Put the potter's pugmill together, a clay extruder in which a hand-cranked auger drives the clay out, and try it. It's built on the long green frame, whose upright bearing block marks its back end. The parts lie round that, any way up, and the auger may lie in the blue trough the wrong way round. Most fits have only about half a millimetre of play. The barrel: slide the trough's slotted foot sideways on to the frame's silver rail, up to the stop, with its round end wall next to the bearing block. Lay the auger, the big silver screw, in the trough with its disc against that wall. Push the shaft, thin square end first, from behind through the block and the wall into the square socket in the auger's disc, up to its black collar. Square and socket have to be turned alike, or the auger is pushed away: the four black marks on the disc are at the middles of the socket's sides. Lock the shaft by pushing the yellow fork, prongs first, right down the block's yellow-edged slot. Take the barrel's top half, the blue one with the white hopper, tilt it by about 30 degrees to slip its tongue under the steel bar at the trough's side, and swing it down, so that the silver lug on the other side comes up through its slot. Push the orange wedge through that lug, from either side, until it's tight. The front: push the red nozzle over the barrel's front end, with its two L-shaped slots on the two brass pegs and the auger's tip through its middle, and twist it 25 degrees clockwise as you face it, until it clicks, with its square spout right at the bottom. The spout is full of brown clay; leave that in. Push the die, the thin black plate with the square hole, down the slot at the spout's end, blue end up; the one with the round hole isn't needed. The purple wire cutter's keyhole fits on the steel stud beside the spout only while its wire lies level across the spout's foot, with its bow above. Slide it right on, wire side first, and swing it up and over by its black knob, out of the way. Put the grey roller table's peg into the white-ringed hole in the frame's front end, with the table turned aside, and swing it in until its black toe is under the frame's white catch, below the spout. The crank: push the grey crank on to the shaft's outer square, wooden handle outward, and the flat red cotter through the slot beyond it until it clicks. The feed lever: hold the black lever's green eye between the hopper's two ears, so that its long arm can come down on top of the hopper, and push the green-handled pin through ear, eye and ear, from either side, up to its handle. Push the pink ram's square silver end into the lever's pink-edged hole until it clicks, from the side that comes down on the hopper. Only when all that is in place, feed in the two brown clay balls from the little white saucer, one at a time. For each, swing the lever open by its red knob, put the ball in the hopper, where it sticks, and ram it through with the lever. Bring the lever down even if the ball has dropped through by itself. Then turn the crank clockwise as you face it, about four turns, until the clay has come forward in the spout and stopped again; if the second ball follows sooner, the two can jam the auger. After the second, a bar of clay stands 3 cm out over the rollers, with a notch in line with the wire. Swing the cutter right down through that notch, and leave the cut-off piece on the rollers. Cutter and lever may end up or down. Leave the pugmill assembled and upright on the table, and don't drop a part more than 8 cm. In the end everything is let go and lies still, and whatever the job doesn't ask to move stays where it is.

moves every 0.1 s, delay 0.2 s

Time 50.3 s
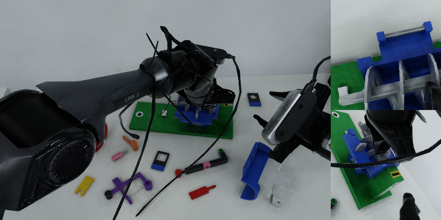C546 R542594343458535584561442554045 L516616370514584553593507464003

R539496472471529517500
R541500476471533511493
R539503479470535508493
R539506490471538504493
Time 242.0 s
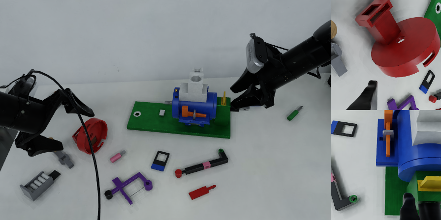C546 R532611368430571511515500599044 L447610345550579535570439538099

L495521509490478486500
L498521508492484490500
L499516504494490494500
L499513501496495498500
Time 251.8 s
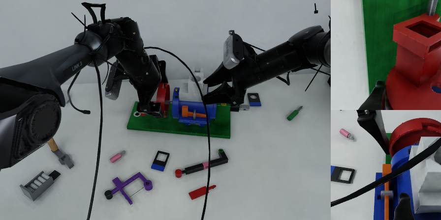C546 R515609371419558512516500599049 L492620376528594518515477596086

R497501500500500500460 L500503500
R498501499500500500464
R498501499500500500464
R498500500500500500464
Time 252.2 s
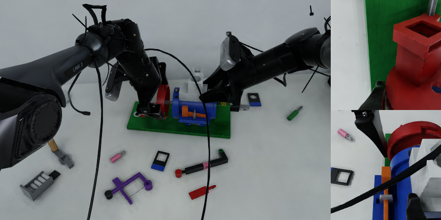C546 R514610371419558513516500599037 L492621375527595517515478596086

R498500500
R499501499
R499501499
R499501500
R499500499
R499500499
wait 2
L503499499
L506499499
L506499499
L506500499
L504500499
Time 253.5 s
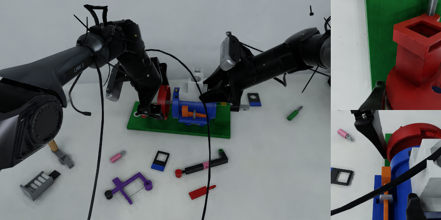C546 R514610371419558513516500599037 L492621375527595517516478596086

L504500499
L504499500
L503499500
hold
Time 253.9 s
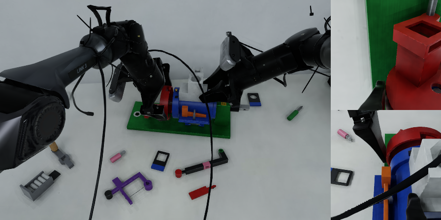C546 R514610371419558513516500599037 L494621374528595517516478596086

hold
hold
hold
L501500500
L503500499
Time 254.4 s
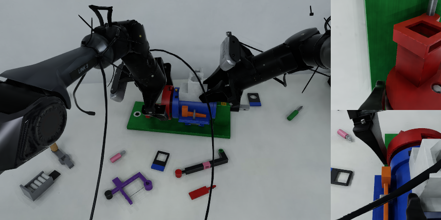C546 R514610371419558513516500599037 L495621375528594517516478596086

L504500499
L505500498
L505500499
L505500498
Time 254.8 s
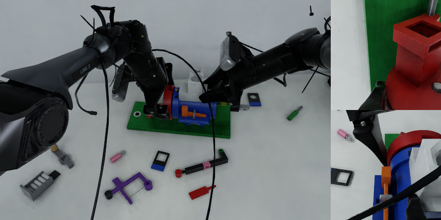C546 R514610371419558513516500599037 L496621375528594518516478596086

L503500498
L503501498
L503501499
L503501499
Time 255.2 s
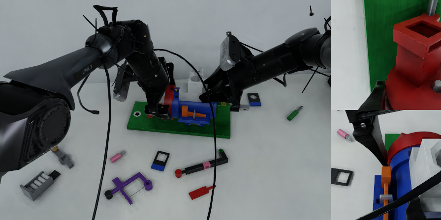C546 R514610371419558513516500599037 L496621375527595518515478596086

L503500499
L503501499
L502501499
L502501499
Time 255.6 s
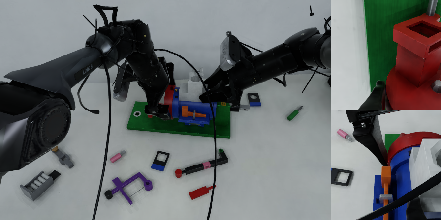C546 R514610371419558513516500599037 L496621375527595518516478596086

L502500499
L502501499
L502501499
L502500499
L502500499
L506501498
L510501498
L510501498
L512501497
L515501497
L517502496
L520502496
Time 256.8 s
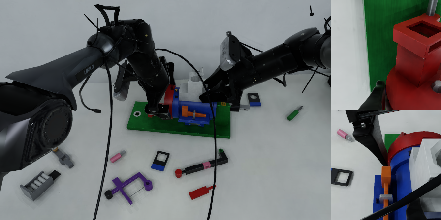C546 R514610372419558513516500599037 L496621375525595518516478596086

L523502495
L524502495501501497490
L524502495501501496490
L524502495501501496490
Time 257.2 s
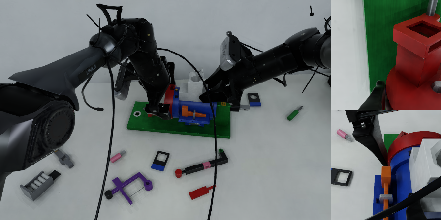C546 R514610372419558513517500599037 L496621375524596517516478596086

L524502495501501496490
L524502495501501496490
L524502495501501496490
L524502495501501496490
L524502495501501496490
L524502495501501496490
L524502495501501496490
L523502495501501496490
L523502495501501496490
L524502495501501495490
L524502495501501495490
L500500500500500500490
hold
L502500499
L503500499
L502501499500500497490
L501502499501501494490
L502502498502500494490
L503501496503500495490
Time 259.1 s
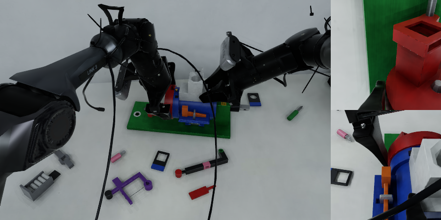C546 R514610372419558513516500599037 L496621375524595518516478596086

L503502497501499498490
L503504498498500499490
L504504499496500499490
L505503501495500500490
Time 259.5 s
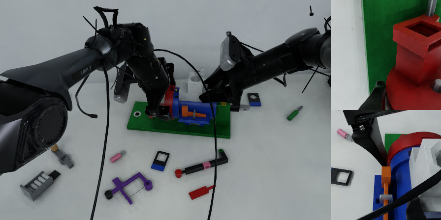C546 R514609371419558513516499599037 L496621375527594521515475596086

L506502501497500499490
L507501502500500499490
L507500501503499498490
L508499500504499498490
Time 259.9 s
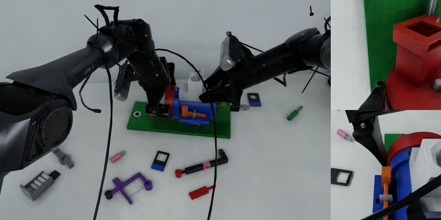C546 R514610372419558513516500599037 L496621375527595517516478596086

L509499499503499498490
L509499498500500499490
L505500498498499499490
L505501498496500500490
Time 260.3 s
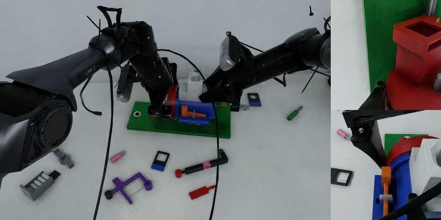C546 R514609372419558513516499599037 L498621374527594519515476596086

L506502498498500499490
L506502499500500499490
L506502500
L507502500
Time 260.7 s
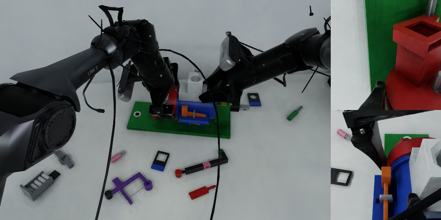C546 R514609372419558513516499599037 L499621374527595517515478596086

L506502500
L505502500
L505502500
L505502500
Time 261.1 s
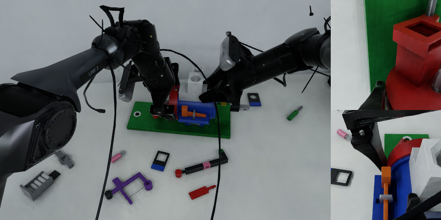C546 R514610372419558514516500599037 L499621374527595517515478596086

L505501500
L505501500
L505501500
L504501500
L504501500
L504501500
L504501500
L504501500
L504501500
L504501500
L505501499506500498490
L506501498511500498490
L506501498514501497490
L507500498515501497490
L506500497515501497490
L506500496515501497490
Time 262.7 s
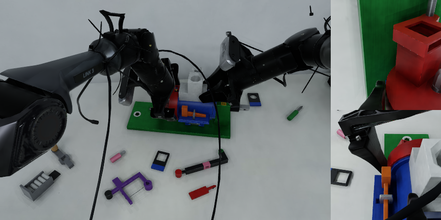C546 R514610372420558514516500599037 L499621374528592528514467593086

L506500496515501497490
L506500495514501497490
L506501494514501497490
L506501494514501497490
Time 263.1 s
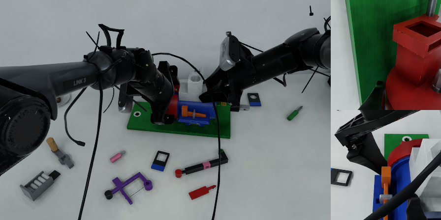C546 R514610372420558514516500599037 L499621375531585544513451586086

L506501493514501497490
L506501492513501498490
L506501493508502499490
L507501494505503500490
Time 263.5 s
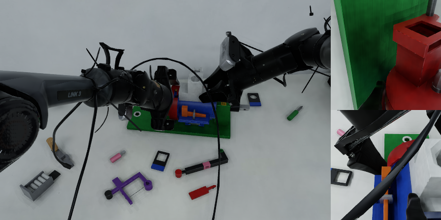C546 R514609371419558513516499599037 L499621374533575557510437577086

L506501493502503501490
L506501493501503501490
L506501493501503501490
L506501493501503502490
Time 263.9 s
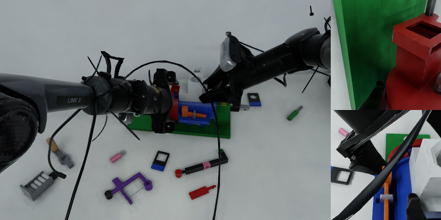C546 R514609371419558513515498599037 L499621375534571561508433574086

L506500493500503502490
L506500493500503502490
L506501493500503502490
L506501493500503502490
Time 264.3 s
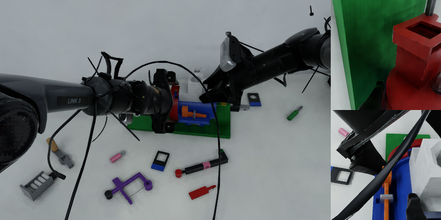C546 R514609371419558513515498599037 L499621375534571562508432573086

L506501493500504502490
L506500493500504502490
L506501493500504502490
R500501501499501500516 L505500496500502501490
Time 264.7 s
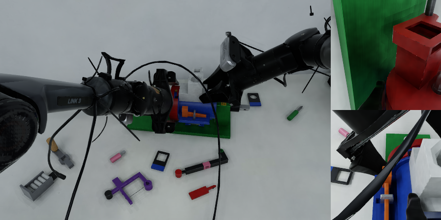C546 R514609371419558513515499599037 L499621375534571562508432573086

R500500501499501500516 L504500498500501500490
R504497500500500500514 L504500498500501500514
R514494502503499500500 L504500498500501500512
R520489501505498500500 L502497495500501500510
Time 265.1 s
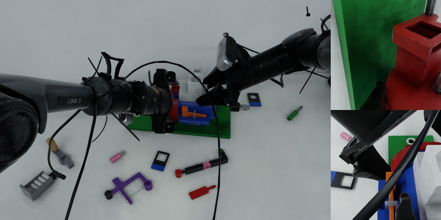C546 R512610370419558512516503599050 L499621375534571562508432573086

R524486499505498500500 L492495496
R524484497505497499500 L490493495
R520487498505497499500 L490493495500501503500
R515492498505497499500 L489491494500501503500
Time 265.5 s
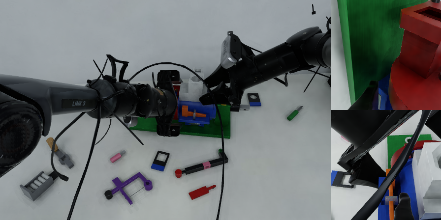C546 R515608370419557512518504598051 L502621373535570562506432573097

R511495499504497499500 L489490494500501503500
R510496499504497499500 L487490494500501503500
R510496499504497499500 L486491494500501503500
R510496500505497499500 L485492494499501504500
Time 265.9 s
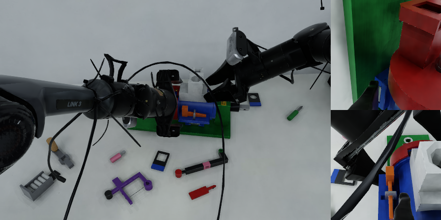C546 R517606370419557513518503598051 L502619372536570562505432573097

R509497500504497499500 L484492494499500503500
R506498500503498499500 L484494496499500503500
R502499499 L484498498498500504500
L484500500498500504500
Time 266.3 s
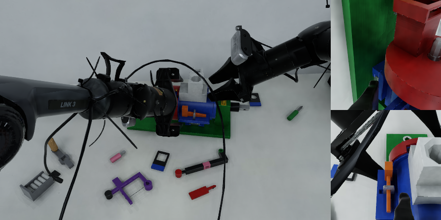C546 R519605370419557513515500599051 L502616370537569563505431572097

L484500500498500504500
L484500500499500503500
L484500501499499503500
L486500501499499503500
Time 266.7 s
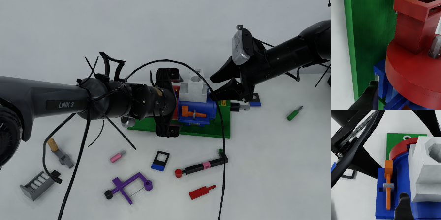C546 R519605370419558513515499599051 L502616369537569562506431572097

L489500501
L494500501
L497500500
hold
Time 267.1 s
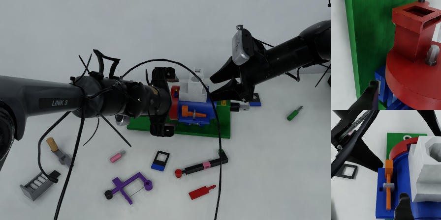C546 R519605370419558513515499599051 L499616369535570562508432573097

hold
hold
hold
hold
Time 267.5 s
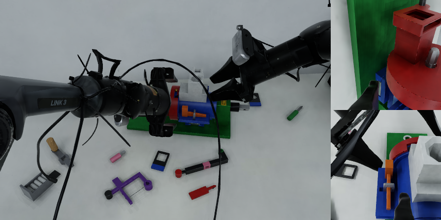C546 R519605370419558513515499599051 L499616369534571562508432573097

hold
L497494493500503503500
L494488486500505505500
L489485476501512513500
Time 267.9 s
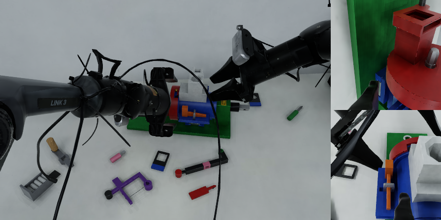C546 R519605370419558513515499599051 L498616369534571562508432573097

L486486470502518519500
L486493469503523524492
L488498470503526526492
L490504473503530528484
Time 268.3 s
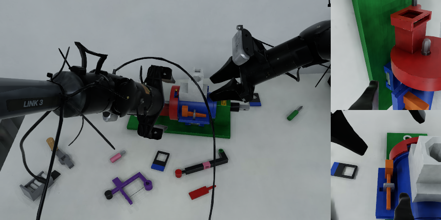C546 R519605370419558513515499599051 L494610362532574558526434570095

L493507474503534530488
L496511477502537530482
L498513479501539529488
L500516481500540528483
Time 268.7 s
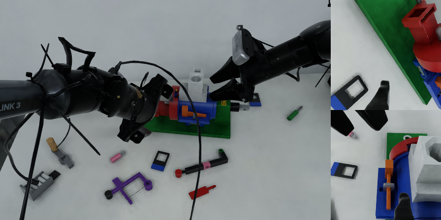C546 R519605370419558513515499599051 L490611354527582551565446553076

L504516484499540526488
L506518486497539525485
L506522486496539525490
L505523488495536523495
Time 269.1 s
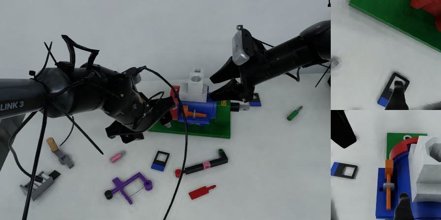C546 R519605370419558513515499599051 L488615348520590540594471518055

L505522490495533521500
L506519494496525515500
L508516497497518510500
L508510500498510505500
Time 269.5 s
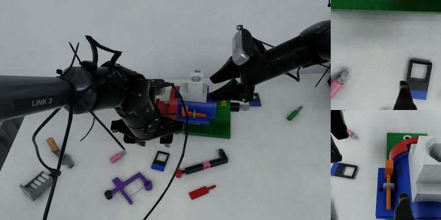C546 R519605370419558513515499599051 L488622344511595528598494482048

L507505501499506503500
L506502501500503501500
L505502500
L505502500
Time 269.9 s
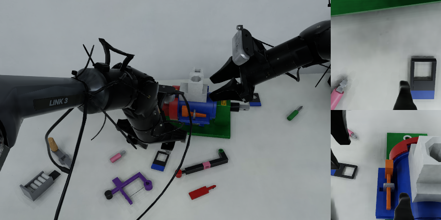C546 R519605370419558513515499599051 L489624343508597525596500471048

L505502500
L504502500
L503501501
hold
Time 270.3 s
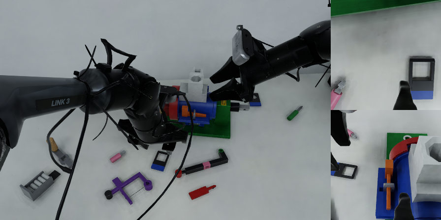C546 R519605370419558513515499599051 L489625343508597524595500470048

hold
hold
hold
hold
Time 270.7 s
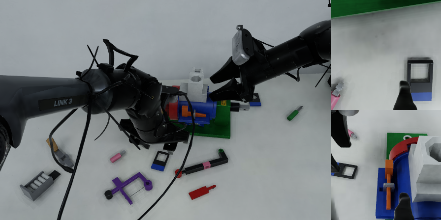C546 R519605370419558513515499599051 L490625343508597525595500469048

L501509502
L501516504
L502515504
L501515505
L500514504
L500514504
